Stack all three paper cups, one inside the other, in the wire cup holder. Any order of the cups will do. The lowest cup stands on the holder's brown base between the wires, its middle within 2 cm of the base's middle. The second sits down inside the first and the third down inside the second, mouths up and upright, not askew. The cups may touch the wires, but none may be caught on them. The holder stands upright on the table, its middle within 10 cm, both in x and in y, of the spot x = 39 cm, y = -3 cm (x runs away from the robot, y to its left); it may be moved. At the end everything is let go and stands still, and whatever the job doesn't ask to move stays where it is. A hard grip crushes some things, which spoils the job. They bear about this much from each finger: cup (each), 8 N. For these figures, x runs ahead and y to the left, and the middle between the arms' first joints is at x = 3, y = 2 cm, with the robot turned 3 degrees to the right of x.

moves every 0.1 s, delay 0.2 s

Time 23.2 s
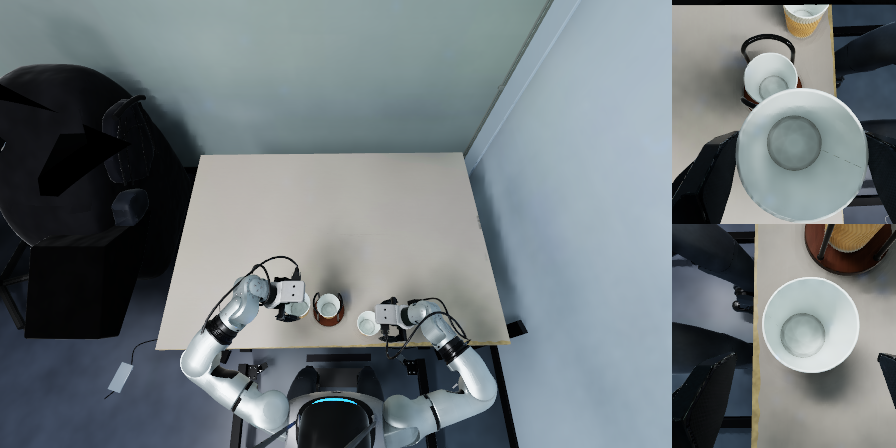C563 R531736290443582500501501600081e576692249 L475709297555583499499500400071e427680262

R502501500
R502501500
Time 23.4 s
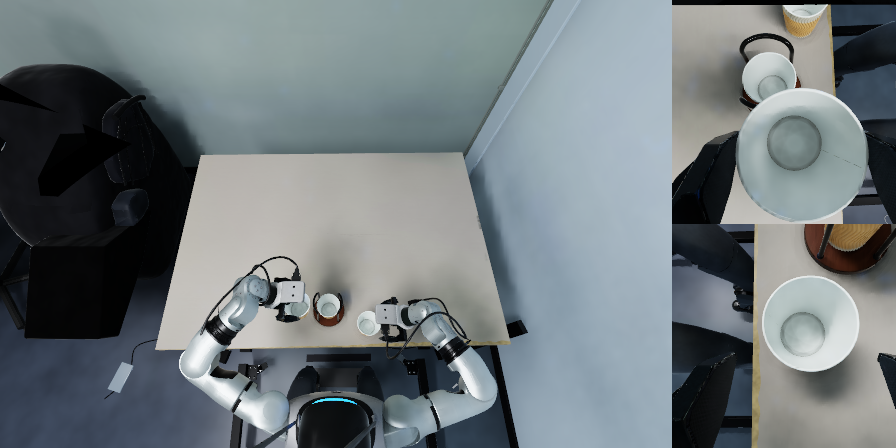C563 R531736290443582500502501600081e576692248 L475710297555583499499499400071e427679261

hold
hold
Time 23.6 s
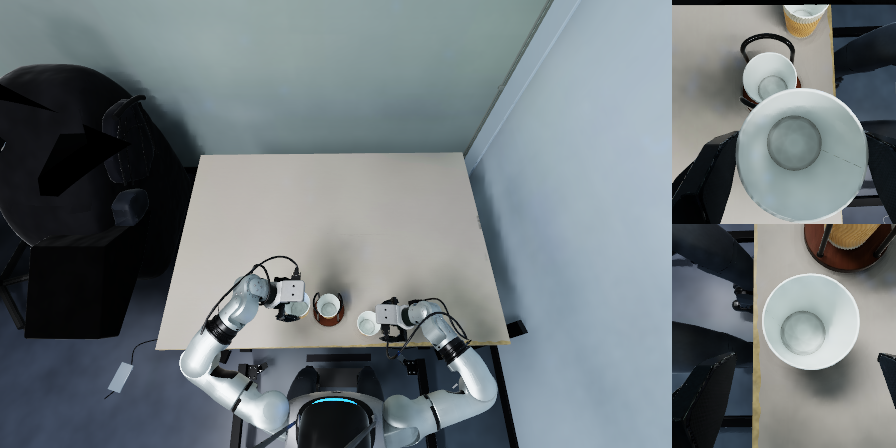C563 R532736290443582500502501600081e576692248 L475710297556583499500499400071e427679262

hold
hold
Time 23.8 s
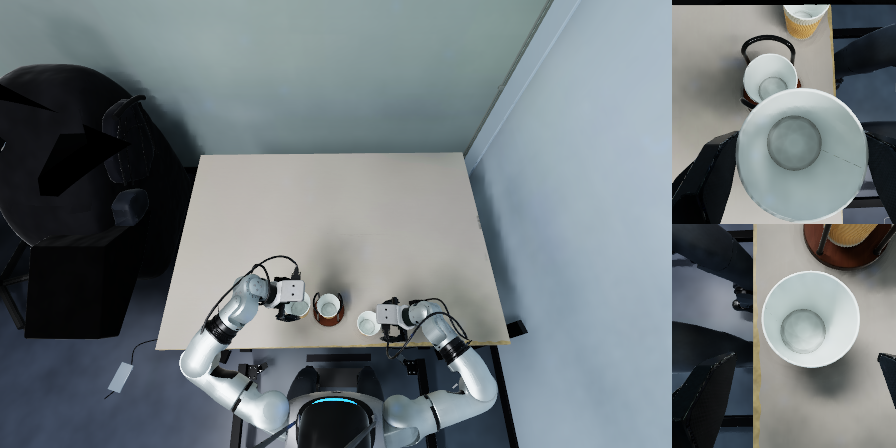C563 R532736290443582500503501600081e576692248 L475709297556583499499499400071e427679262

L514500505
L528501509
L535501512
L530501513499497501500
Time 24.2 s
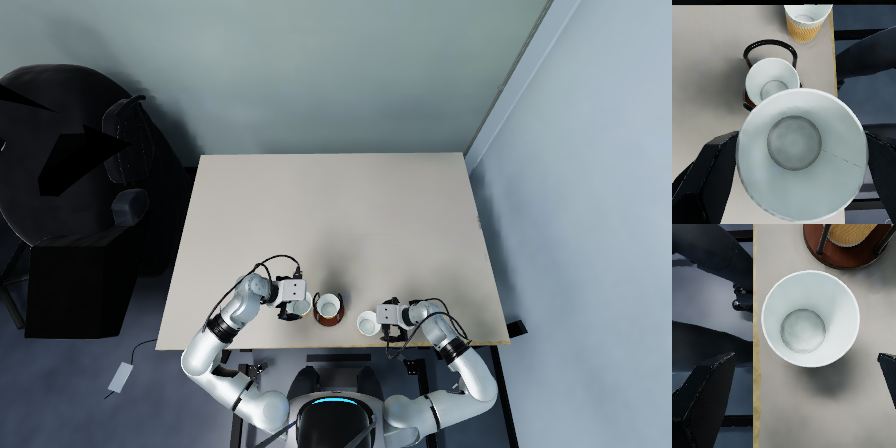C563 R532736290443582500503501600081e576692248 L481709298557582498497499400071e429680265

L528502513499496501500
L521503511500497501500
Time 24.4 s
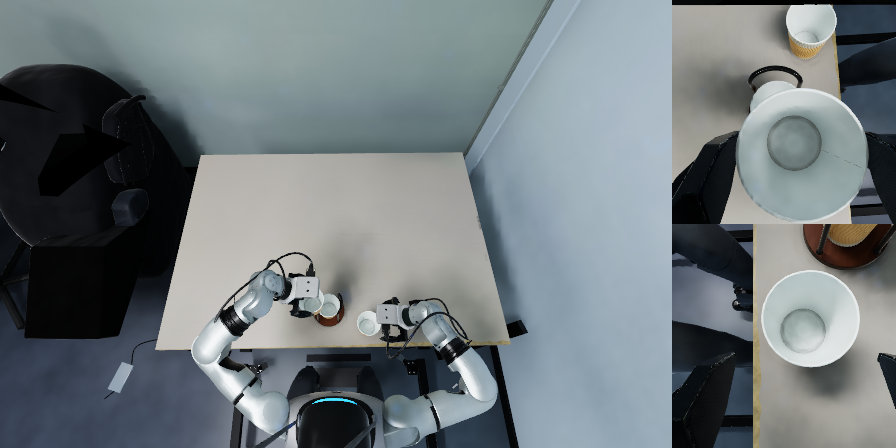C563 R532736290443582500503501600081e576692248 L487710300557582498497499400071e434680270

L516505509
L509506507
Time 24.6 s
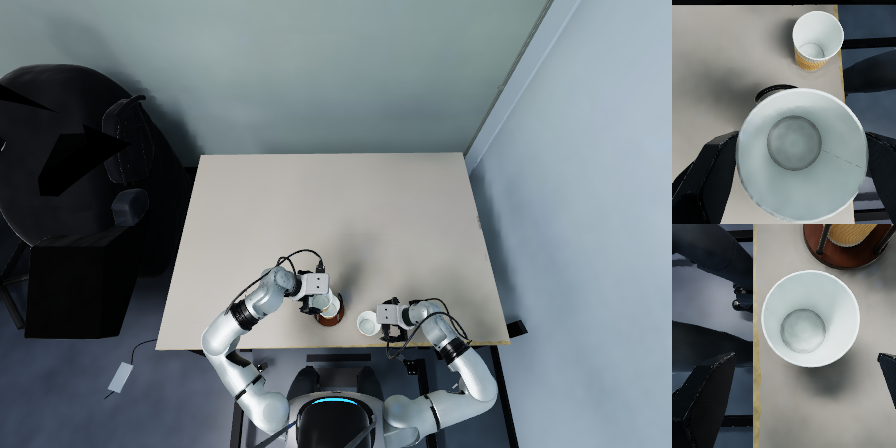C563 R532736290443582500503501600081e576692248 L492710302557582498498498400071e437680273

L506507505
L502510503
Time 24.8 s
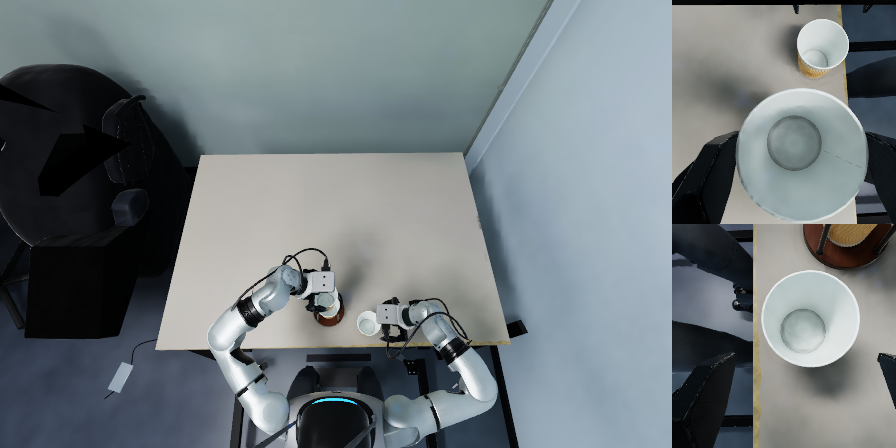C563 R532736290443582500503501600081e576692248 L495711303557582498499498400071e439680274

L501512502
L500513501
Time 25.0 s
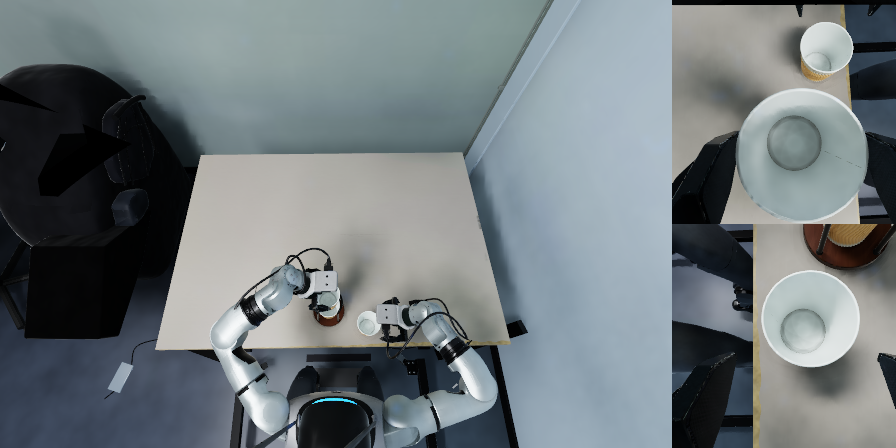C563 R532736290443582500503501600081e576692248 L495713303557582498500498400071e439681275

L500513500
R497511502 L500513500
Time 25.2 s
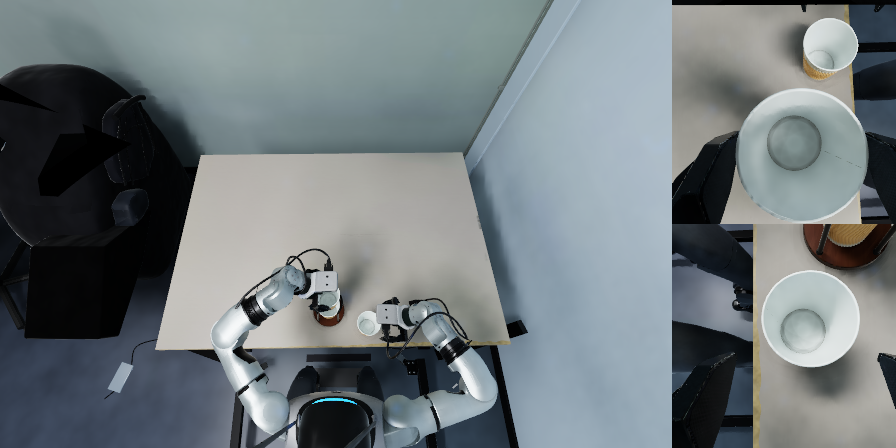C563 R532736290443582500503501600081e576692248 L495715304557582498500498400071e439682275

R495522505 L500512500
R489524504 L500512500
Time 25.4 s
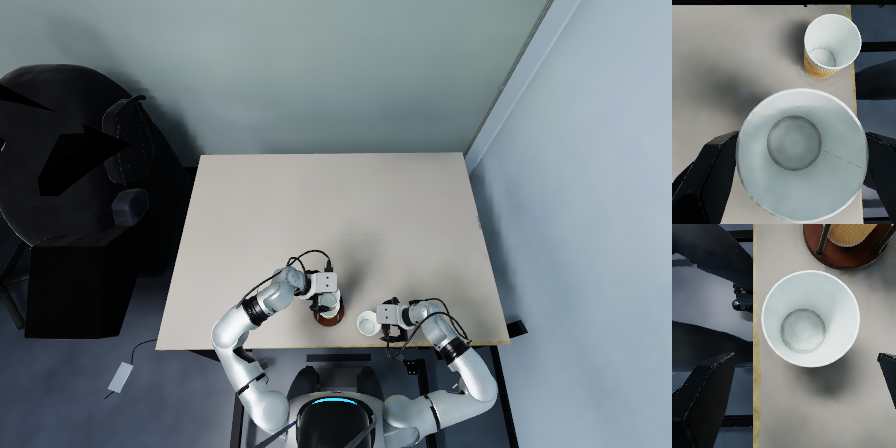C563 R532737290443582500503502600081e575692249 L495718304557582499501498400071e439684275

R487518502 L500513500
R485511500 L500513500
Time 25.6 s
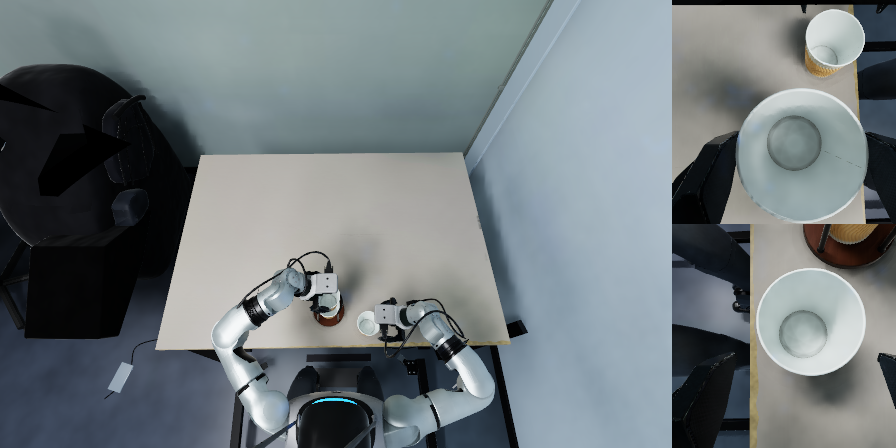C563 R530742291442582500503502600081e575694250 L495720304557582499501498400071e439685275

R486508499500499499500 L500512500
R488505499 L499517501
